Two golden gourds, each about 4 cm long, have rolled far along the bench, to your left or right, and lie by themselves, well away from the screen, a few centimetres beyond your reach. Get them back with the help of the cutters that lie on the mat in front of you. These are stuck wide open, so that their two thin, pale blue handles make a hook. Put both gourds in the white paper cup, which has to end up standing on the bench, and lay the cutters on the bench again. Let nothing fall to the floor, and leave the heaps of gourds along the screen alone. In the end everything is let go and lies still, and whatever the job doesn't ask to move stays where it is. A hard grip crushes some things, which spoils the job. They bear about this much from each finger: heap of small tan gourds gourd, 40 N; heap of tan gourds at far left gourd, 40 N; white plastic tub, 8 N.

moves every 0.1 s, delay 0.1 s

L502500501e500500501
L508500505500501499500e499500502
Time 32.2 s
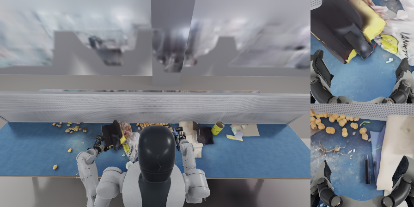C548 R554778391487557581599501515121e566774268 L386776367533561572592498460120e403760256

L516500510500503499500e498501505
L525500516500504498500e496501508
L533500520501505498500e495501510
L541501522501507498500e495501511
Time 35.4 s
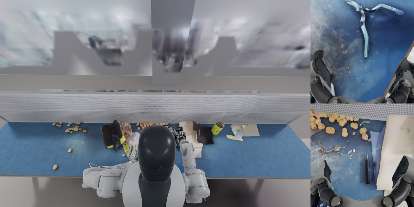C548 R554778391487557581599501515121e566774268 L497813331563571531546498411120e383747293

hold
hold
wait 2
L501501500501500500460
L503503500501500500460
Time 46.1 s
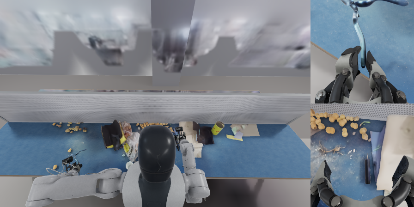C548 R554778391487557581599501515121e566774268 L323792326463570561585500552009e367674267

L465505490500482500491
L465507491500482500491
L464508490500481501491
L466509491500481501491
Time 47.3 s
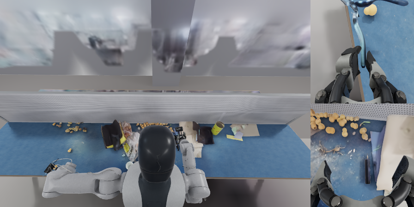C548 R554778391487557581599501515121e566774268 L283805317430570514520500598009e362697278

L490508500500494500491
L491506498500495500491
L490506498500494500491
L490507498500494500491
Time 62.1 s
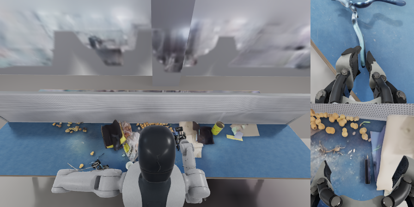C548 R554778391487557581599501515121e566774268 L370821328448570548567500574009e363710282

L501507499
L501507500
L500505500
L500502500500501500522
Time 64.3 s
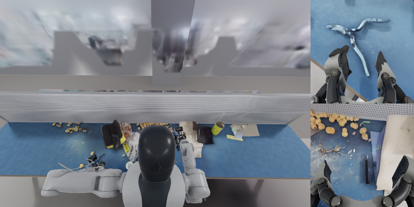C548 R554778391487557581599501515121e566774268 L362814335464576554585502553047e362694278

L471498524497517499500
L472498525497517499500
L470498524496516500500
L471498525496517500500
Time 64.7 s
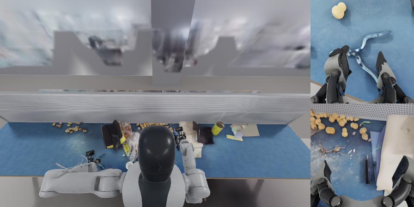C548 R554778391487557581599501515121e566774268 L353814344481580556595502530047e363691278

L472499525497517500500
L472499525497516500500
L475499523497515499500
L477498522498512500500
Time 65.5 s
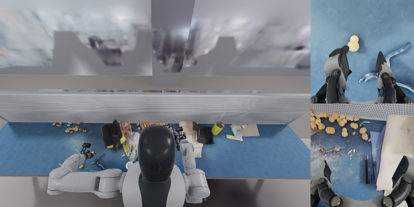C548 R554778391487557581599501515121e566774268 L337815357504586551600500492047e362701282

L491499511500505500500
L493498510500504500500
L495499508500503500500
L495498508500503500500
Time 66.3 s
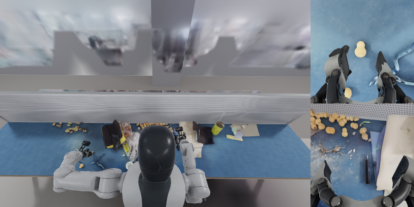C548 R554778391487557581599501515121e566774268 L333815360510587548598499481047e363707285

L500498504
L501498503
L501499503
L501499503
L500499503
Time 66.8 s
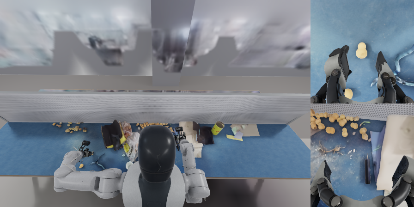C548 R554778391487557581599501515121e566774268 L332815361510587548598499481047e363708285

L500499502
hold
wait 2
L500507500
L499512500499500499500
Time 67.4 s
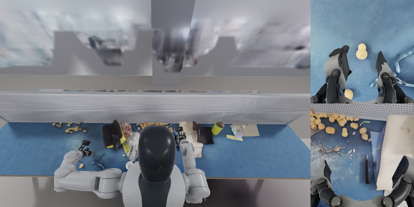C548 R554778391487557581599501515121e566774268 L332815362510587549598499481047e363708286

L500515498
L499509499
L500507499
L499507498
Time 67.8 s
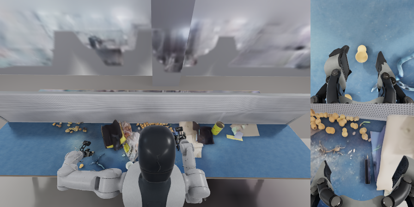C548 R554778391487557581599501515121e566774268 L332819362511587548598498481047e364712287

L499508498
L499508497
L500508497
L500508497
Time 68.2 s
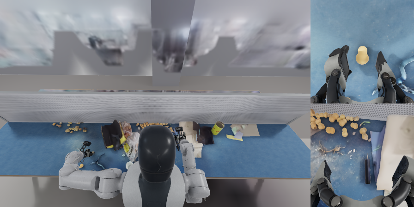C548 R554778391487557581599501515121e566774268 L332821362511587549598498481047e365714288

L500507497
L499505497500500500492
L499503497500501500492
L500502497499500500484
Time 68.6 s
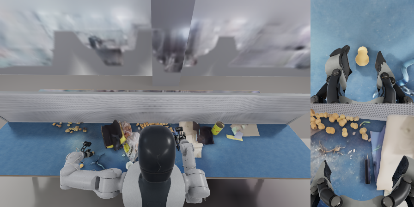C548 R554778391487557581599501515121e566774268 L332823362511586549598498480043e365715289

L500502498499500500484
L500501498499500500484
L499501498500500501484
L500501499500500500485
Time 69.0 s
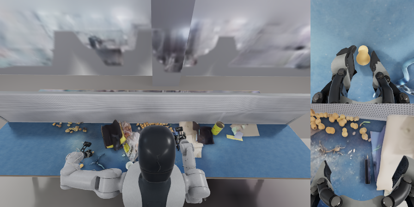C548 R554778391487557581599501515121e566774268 L332823362511587548598499480024e365716289

L500501498499500500485
L499501499499500500492
L500500500500500500492
L500500500500500500492
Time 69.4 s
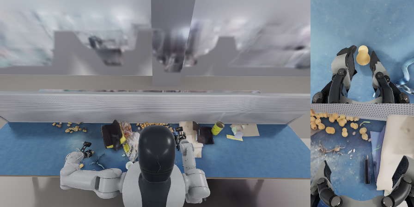C548 R554778391487557581599501515121e566774268 L332823362511587548598498480024e365715289

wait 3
L502486499
L504472498
L512457497501501501490
L522451495501502500490
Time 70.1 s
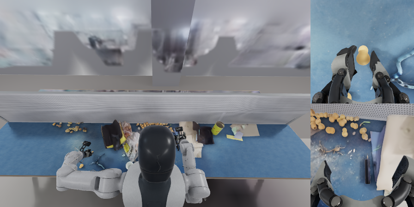C548 R554778391487557581599501515121e566774268 L333816361511587548598499480024e364709286

L530461492500507499490
L529474492500511500490
L532486492500515500490
L533490491500516500490
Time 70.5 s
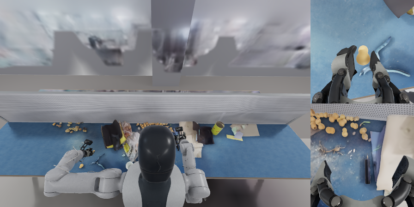C548 R554778391487557581599501515121e566774268 L345803357516587546595499469024e362694279

L534494490500517500490
L534495489500518501490
L534496489500519501490
L534496490500519500490
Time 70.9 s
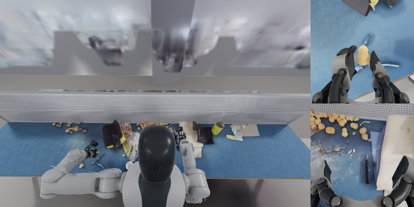C548 R554778391487557581599501515121e566774268 L358801352526588540584500445024e363689277

L534496491500518500490
L534496491500518500490
L535496491500519500490
L534495492501519500490
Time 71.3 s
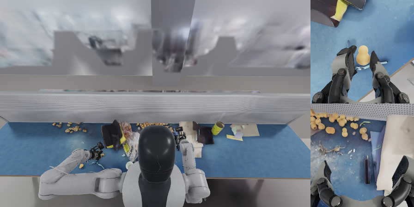C548 R554778391487557581599501515121e566774268 L372800347535588530566499425024e363687276

L534494493501518500490
L534495492500518500490
L535495492500519499490
L535495493501519499490
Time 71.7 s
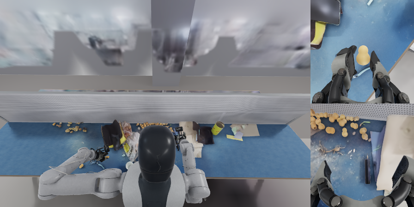C548 R554778391487557581599501515121e566774268 L385799342542589519544499410024e363686276

L535495493501518500490
L536495492501518500490
L536495492501519500490
L536495492500519500490
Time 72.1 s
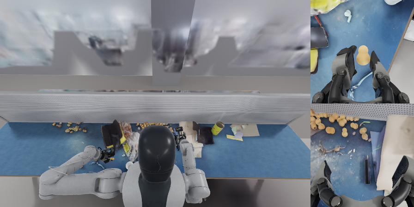C548 R554778391487557581599501515121e566774268 L398798337545589508518499402024e363687277

L535495493500519499490
L535495493501519499490
L535496493501518500490
L536496492501518500490
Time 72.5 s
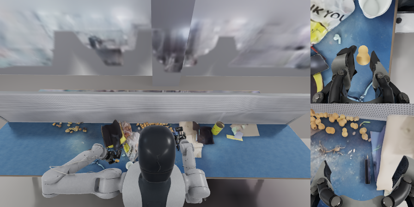C548 R554778391487557581599501515121e566774268 L411797332545589494491498400024e363691279

L536497492501517499490
L536498493500515499490
L533501494500511500490
L528502495501507499490
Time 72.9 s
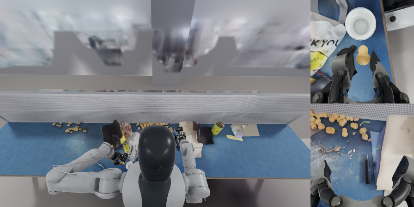C548 R554778391487557581599501515121e566774268 L424797328542589484469497405024e362698282

L523503495501505499490
L513502497
L512502497
L510503497
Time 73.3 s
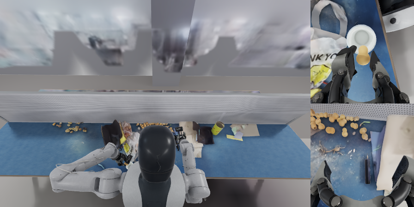C548 R554778391487557581599501515121e566774268 L431798326541590483464499407024e363702284

L512503496
L509503497
L508502497
L507502498
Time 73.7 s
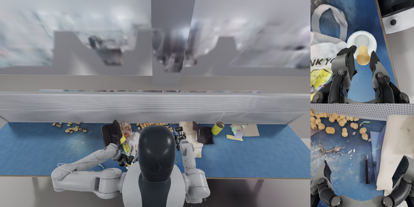C548 R554778391487557581599501515121e566774268 L435800325541590483464499407024e363704285

L507501498
L507501498
L507502498
L504501499
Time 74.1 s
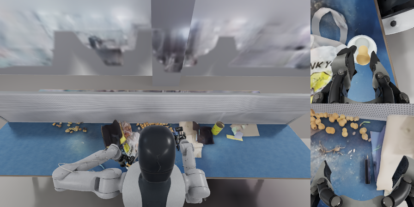C548 R554778391487557581599501515121e566774268 L437800325541590483464499407024e363706286

L502500499
hold
hold
L501502500505500504490
L501505500510499508490
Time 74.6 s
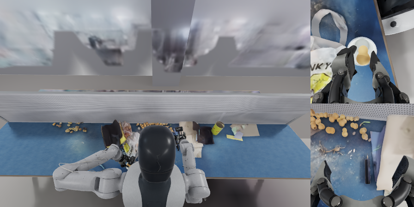C548 R554778391487557581599501515121e566774268 L437801325540590484464500407024e363706286

L502505496511499509490
L501505496511500510490
L501507497511500510490
L503509497511499509490
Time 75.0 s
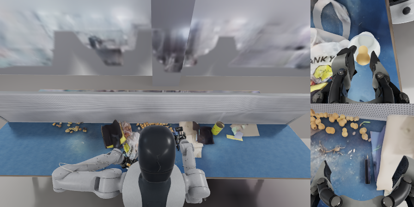C548 R554778391487557581599501515121e566774268 L437803325527596501465511407023e363706285

L503510496505500504490
L503510495
L500509500
L501506500
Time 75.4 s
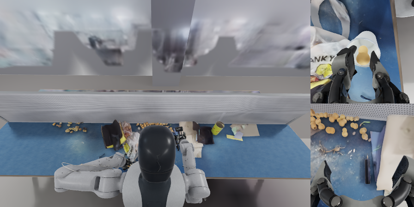C548 R554778391487557581599501515121e566774268 L438807324522597508464515408023e363708285

L501505500
L500505500
L500506500
L500506500
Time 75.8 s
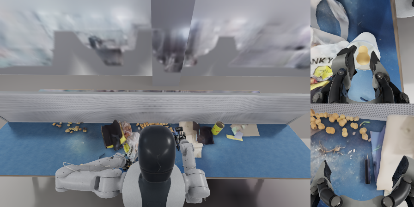C548 R554778391487557581599501515121e566774268 L438809324522597508464515408023e364710286

L500506500
L500504500500500500514
L500502500500500500505
hold
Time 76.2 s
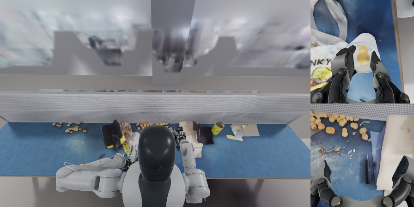C548 R554778391487557581599501515121e566774268 L438811324522597508464515408028e364711286

hold
hold
hold
hold
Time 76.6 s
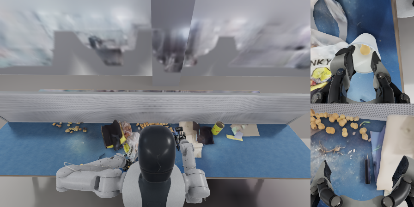C548 R554778391487557581599501515121e566774268 L438811324522597508464515408028e364711286

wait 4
L500487500499500500520
L500474500497500500520
L495468503491498499513
L489468504486496497500
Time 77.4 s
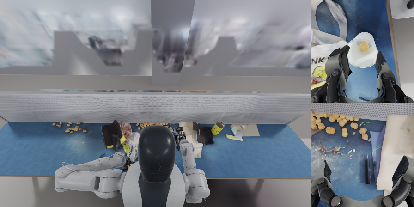C548 R554778391487557581599501515121e566774268 L438805322522597502464510407046e363707285

L476479509491490497500
L467490510498486498500
L461498504500485499500
L460502501501485499500
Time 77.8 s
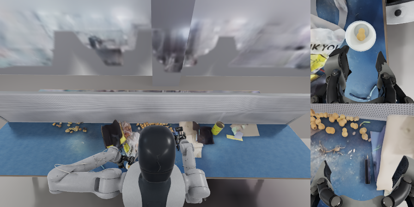C548 R554778391487557581599501515121e566774268 L429798325528596495478501402047e363697282

L460504499500484499500
L460504499500484499500
L460503499501484499500
L461503499501485499500
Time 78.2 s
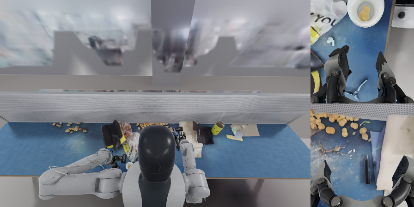C548 R554778391487557581599501515121e566774268 L415799326531595503501503400047e364685276

L461503499500485499500
L461503500500484499500
L461503500501484499500
L462503499501484498500
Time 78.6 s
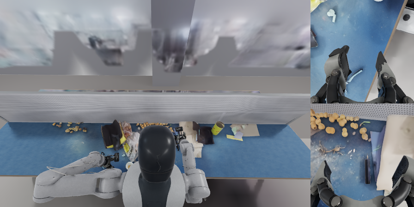C548 R554778391487557581599501515121e566774268 L400800327532594512522505403047e365679273

L462503499500484498500
L461503500500484499500
L461503501501484499500
L462503500501484498500
